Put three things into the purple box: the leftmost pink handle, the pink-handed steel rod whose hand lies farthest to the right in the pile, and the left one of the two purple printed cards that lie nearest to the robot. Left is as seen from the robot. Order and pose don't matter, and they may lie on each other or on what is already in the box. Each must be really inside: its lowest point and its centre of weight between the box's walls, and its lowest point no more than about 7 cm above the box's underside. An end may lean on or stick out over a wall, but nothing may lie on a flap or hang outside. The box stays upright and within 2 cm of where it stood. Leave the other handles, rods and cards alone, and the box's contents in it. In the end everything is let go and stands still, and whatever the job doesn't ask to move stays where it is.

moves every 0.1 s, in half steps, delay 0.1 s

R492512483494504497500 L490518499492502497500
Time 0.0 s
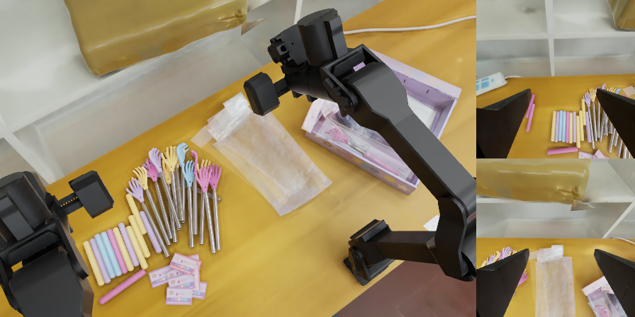C563 R514660375453563563581501559086 L423663310458565564583500555085

R483522465488508496500 L482534497485502492500
R467546433479514493500 L462570494470506483485
R455562406471520490500 L451596493459510478485
R449570393467522489493 L439612489451510475484
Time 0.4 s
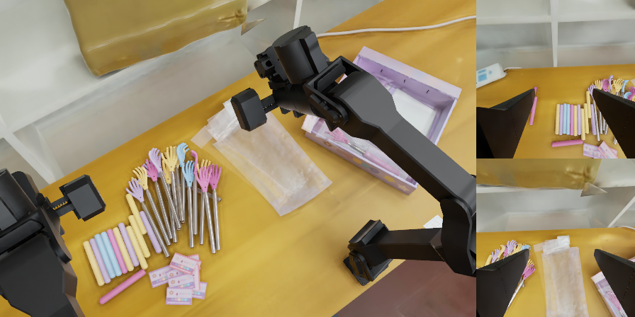C563 R509666365460570559584503554086 L418673309465577554585500553069

R449570391465522489493 L439612489451510473495
R451568394467524489500 L439614489451510473482
R449570391468524487500 L439614489451510473500
R449570391468524487494 L439612491451510475482
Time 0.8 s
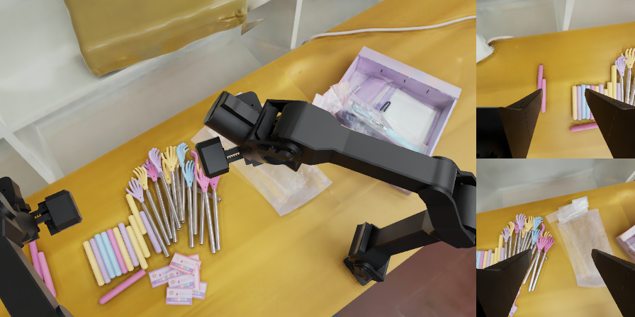C563 R499680343476585546592505539079 L406696306486595526588500547048

R447570391465522489494 L436610495453508475495
R449570391465522489495 L442592508468506483491
R447570391465522489500 L446576520481504489505
R446570389465524489495 L461548520490502497500
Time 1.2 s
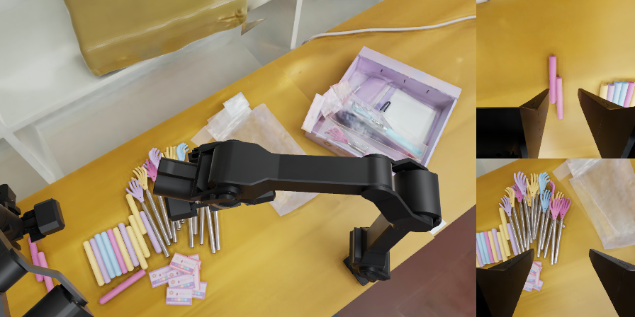C563 R489694322489595529597504523070 L394716306501600500591499542035

R446568389465524489500 L475528517
R447572391469522489500 L491510509
R449576393471518490500 L495502503
R455574408481514493500
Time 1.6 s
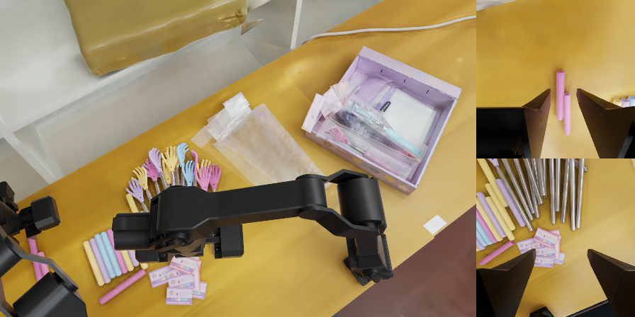C563 R478709300500600508600499507068 L390722309503600497591499541033

R461570423486508496500
R475552450494504499500
R484534471
R492514489
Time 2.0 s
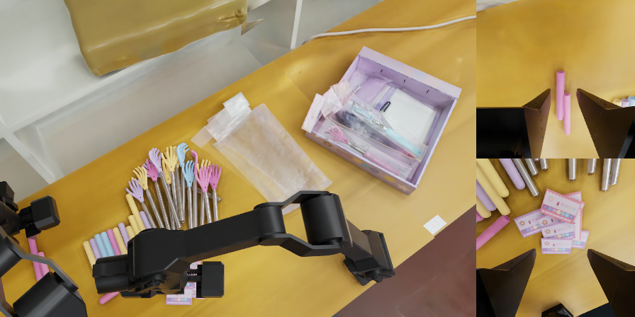C563 R472721286503600500600497502068 L390722309503600497591499541033

R496502497
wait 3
R500504498
R498506498
R500510500
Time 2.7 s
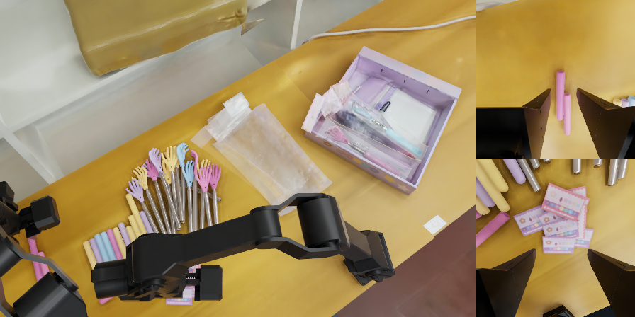C563 R471723286503600500600497502068 L390722309503600497591499541033

R498510498
R500506498
R500506500500502500500
R500508500
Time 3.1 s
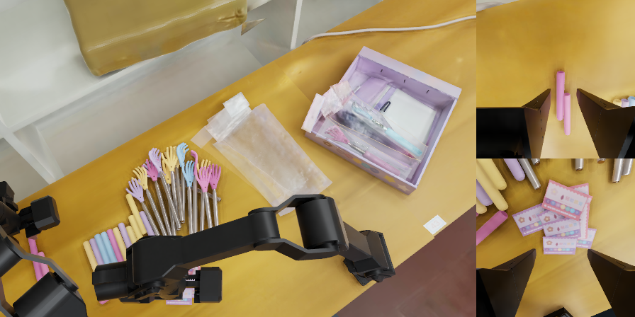C563 R471724285503600500600497502068 L390722309503600497591499541033

R498510500
R500510498
R500508498
R500510500
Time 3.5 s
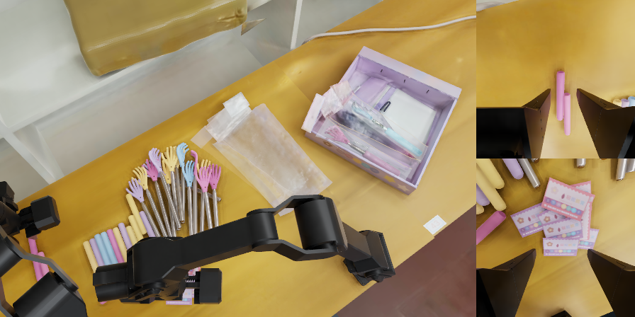C563 R471726285503600500600497501068 L390722309503600497591499541033

R500510500
R500510500
R500510500500502498500
R500508500
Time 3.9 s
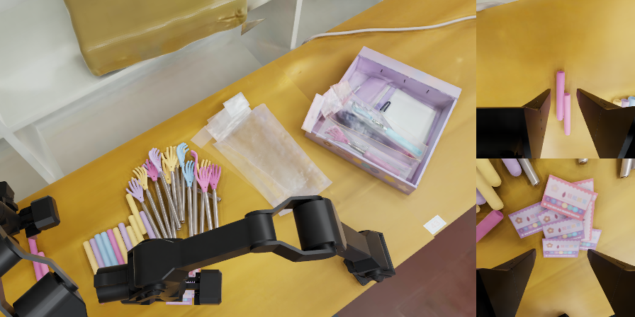C563 R471728285503600500600497501068 L390722309503600497591499541033

R500508500
R502508500
R502510500
R502512500
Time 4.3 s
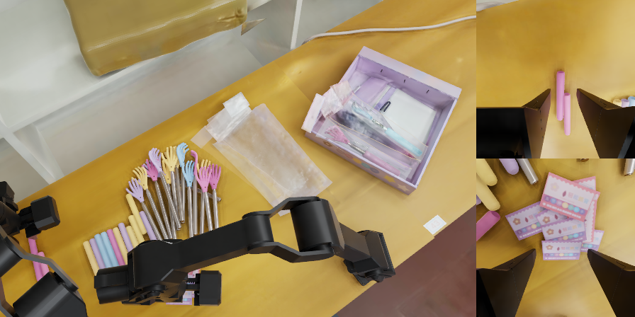C563 R471729285503600500600497501068 L390722309503600497591499541033

R500508500
R500508500
R500508500
R502508500
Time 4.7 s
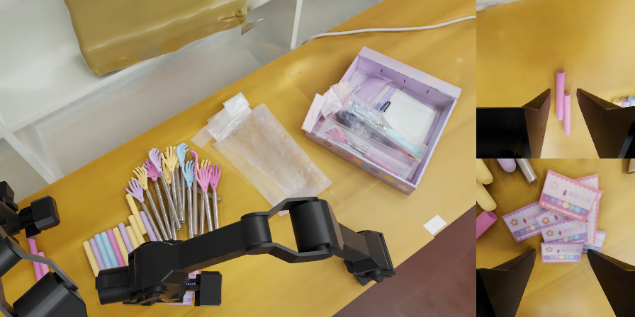C563 R471731285503600500600497501068 L390722309503600497591499541033

R502508500
R500500500
R500500500
hold
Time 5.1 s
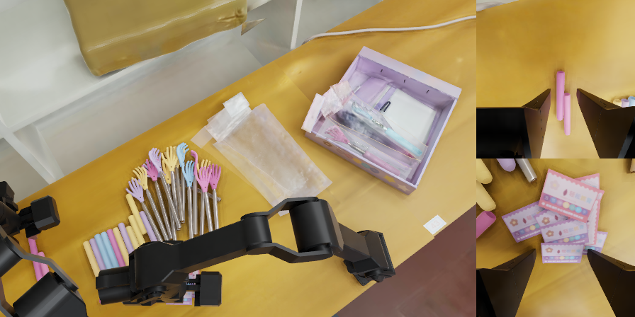C563 R470731285503600500600497501068 L390722309503600497591499541033

hold
R500502500500500500475
R500502500500500500475
R502502500500500500489
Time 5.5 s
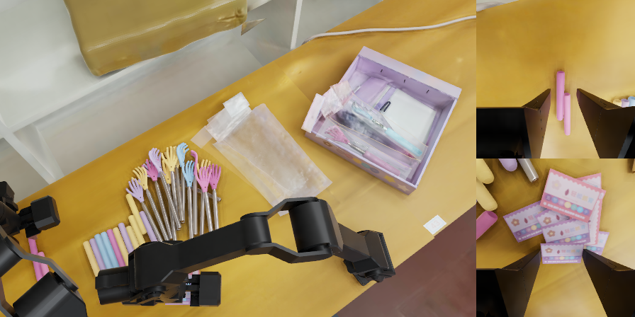C563 R470731285503600500600497500054 L390722309503600497591499541033

R502502500500500500495
R502502500500500500495
R502500500500500500495
R502492500500500500505
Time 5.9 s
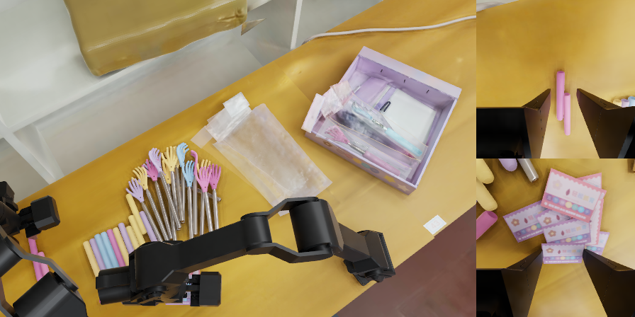C563 R470731285502600500600498500048 L390722309503600497591499541033

R500480500
R498454500
R496430499
R498452500
R498482500
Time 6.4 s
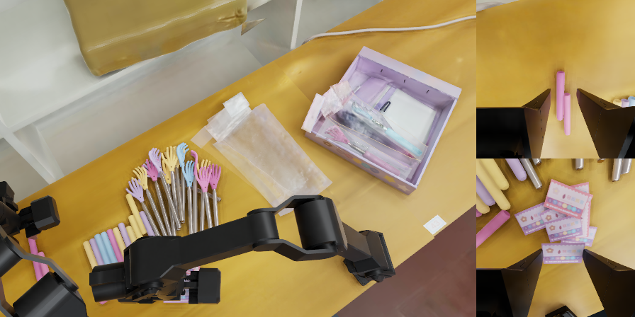C563 R470722285503600501600497500048 L390722309503600497591499541033

hold
hold
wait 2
R505478505
R512458512
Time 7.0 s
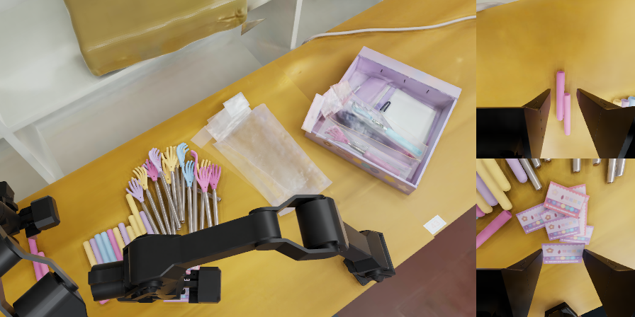C563 R470721285503600500600497500048 L390722309503600497591499541033

R533432537500498502500
R558418561
R579440584500494500500
R587468598500492500500
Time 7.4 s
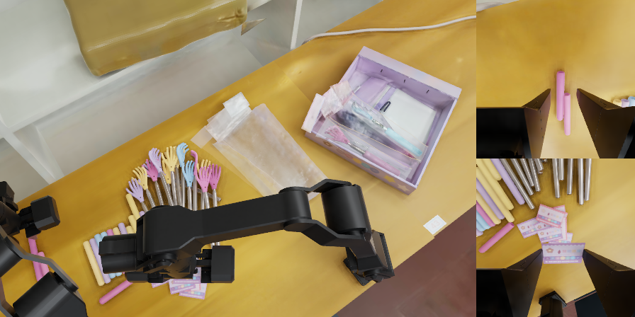C563 R479708293502600500600498501048 L390722309503600497591499541033

R592492604500492498500
R590498604500492500500
R592502603500492500500
R592500603500492500500
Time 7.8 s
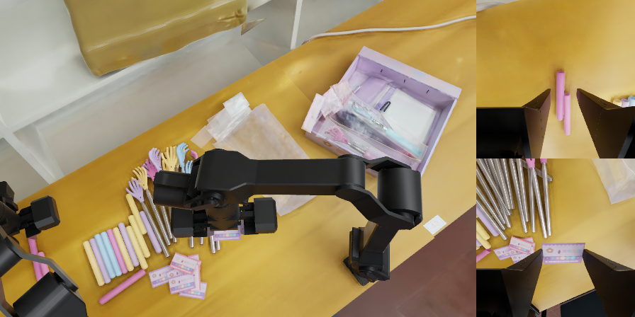C563 R497705314503600499600497507048 L390722309503600497591499541033

R595500599500490500500
R599500597500490500500
R601500594500492500500
R604500592500492500500
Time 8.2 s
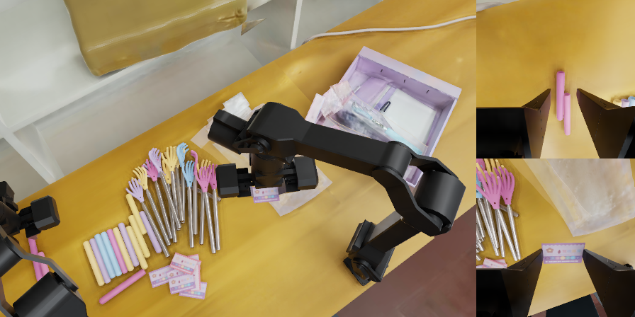C563 R516705334502600498599498513048 L390722309503600497591499541033

R606500588500492500500
R609500587500492500500
R611500583500490500500
R611500581500490500500
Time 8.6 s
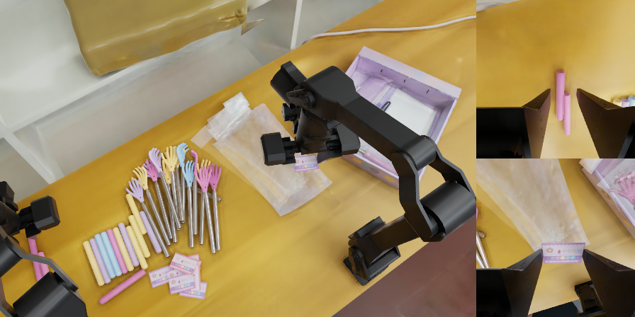C563 R538705351501600497598499518048 L390722309503600497591499541033

R614500577500490500500
R616500576502492500500
R619500570500492500500
R619500568500492500500
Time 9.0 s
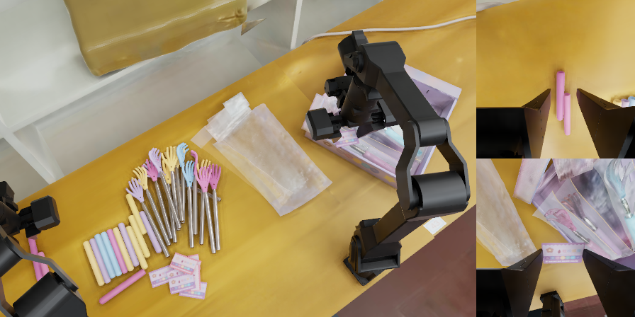C563 R561705366500600497597501524048 L390722309503600497591499541033

R622500566500492500500
R622500564500492500500
R622502564500492500500
R622504564500492500500
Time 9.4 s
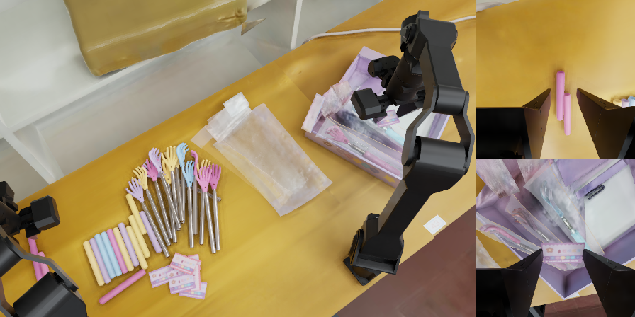C563 R585705380499600497596502529048 L390722309503600497591499541033

R609538556500492500500
R596570550500492500500
R556594531
R524600514
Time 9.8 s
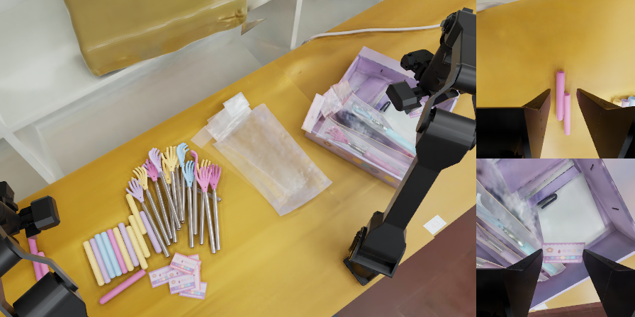C563 R605715390499600497594502534048 L390722309503600497591499541033

R504576503
R502548500
R502518500
R500506500
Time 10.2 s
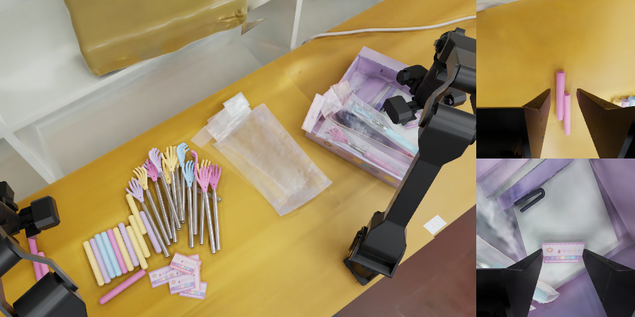C563 R607728391499600497594502534048 L390722309503600497591499541033

hold
hold
R500502500500500500516
R500500500500500500516
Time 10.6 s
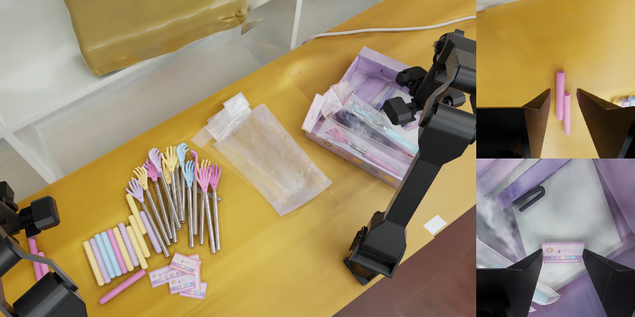C563 R607729391499600497594502534051 L390722309503600497591499541033

R500500500500500500509
hold
hold
hold
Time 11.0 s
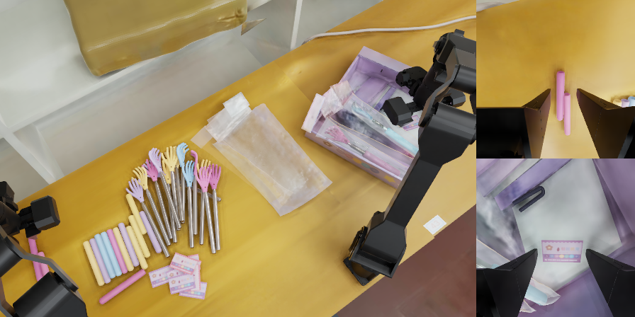C563 R607729391499600497594502534064 L390722309503600497591499541033

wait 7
R496480497
R493460495
R475422488
R460396480500500502500
R430406465499504508495
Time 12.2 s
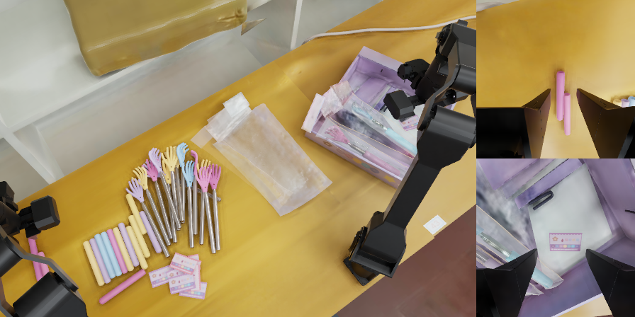C563 R604718390499600497594502535064 L390722309503600497591499541033

R406430452498506512495
R387466443496508514492
R382488438496508514500
R380500436496508516491
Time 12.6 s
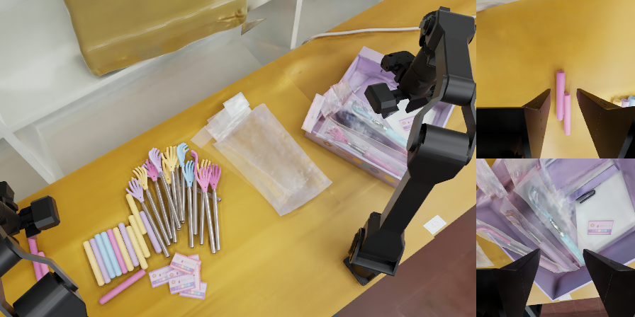C563 R585705380492600495595509530053 L390722309503600497591499541033

R380500438498508516500
R380500438496508516491
R382500438496508516500
R382500438496508516491
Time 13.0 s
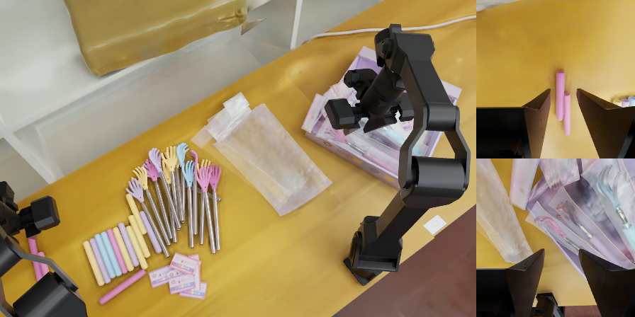C563 R561705367482598494595519525042 L390722309503600497591499541033

R381502440498508516500
R382502438498508516492
R382500438496508516500
R380500438496508516492
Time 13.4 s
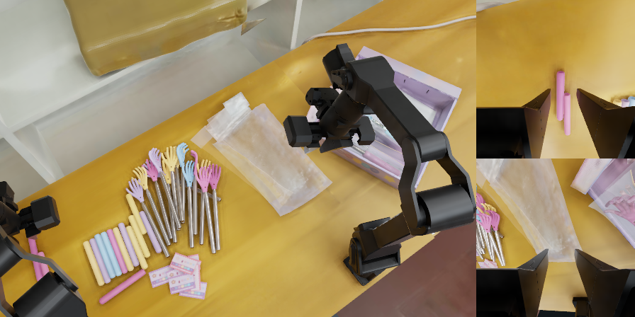C563 R537705355472596493594529519032 L390722309503600497591499541033

R380500438496508514500
R380502438496508514491
R382504438496508516500
R387528447498508514493
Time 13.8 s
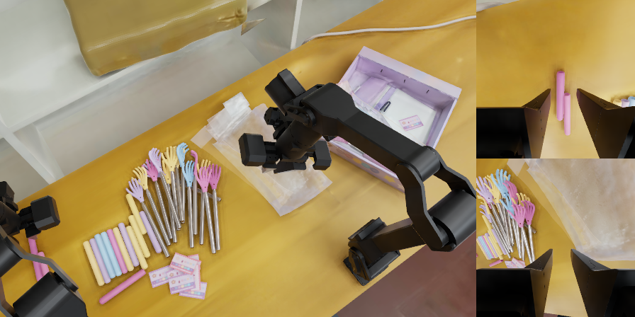C563 R513706343463593493592537513020 L390722309503600497591499541033

R389552455498506512500
R414570469497504506500
R436574482
R465560493
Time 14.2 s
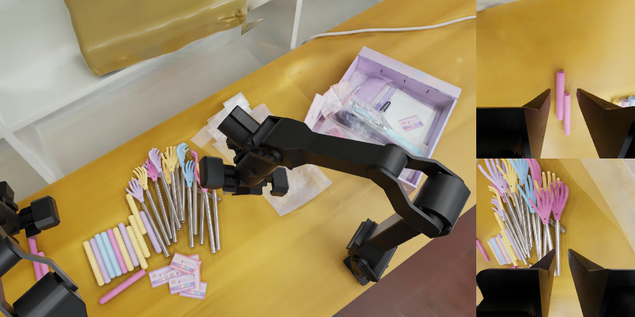C563 R493716335457590494590543509016 L390722309503600497591499541033

R480540497
R494518501
R498506500
hold
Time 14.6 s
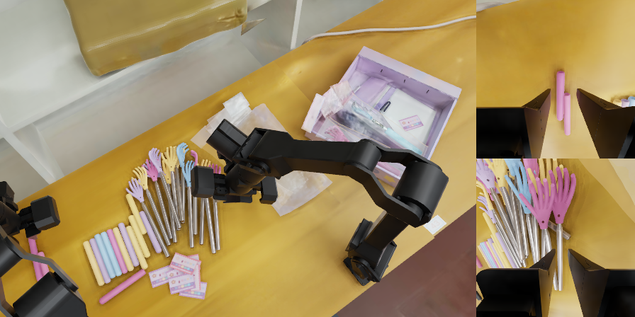C563 R490723335457590494590543509016 L390722309503600497591499541033

hold
R496508499
R492516497
R490516497
R492514499
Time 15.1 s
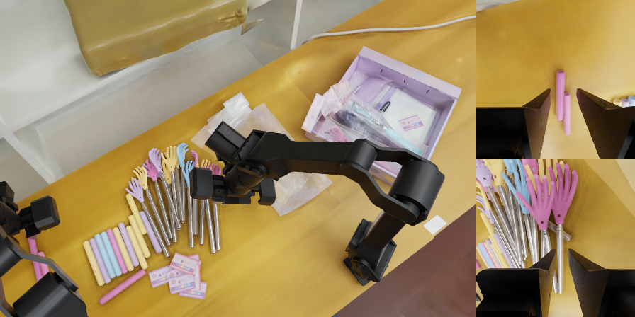C563 R489725334458590494590543509016 L390722309503600497591499541033

R492514499
R494514499
R494512499
R494510499
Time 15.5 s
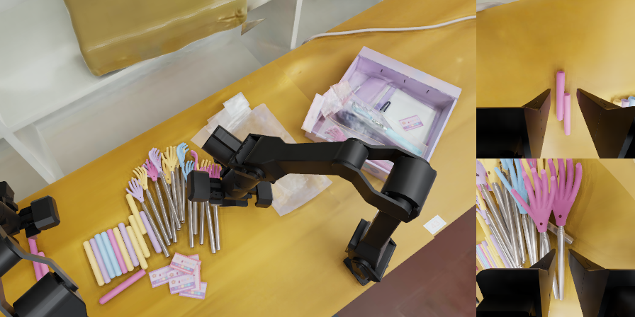C563 R487728334458590494590543509016 L390722309503600497591499541033

R498508500
hold
hold
hold
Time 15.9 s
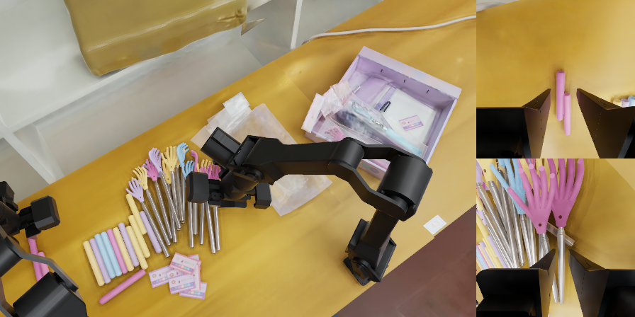C563 R487729334458590494590543509016 L390722309503600497591499541033

hold
R500500500500500502484
R500500500502500502484
R500500498500500500494
R500500500500500500494
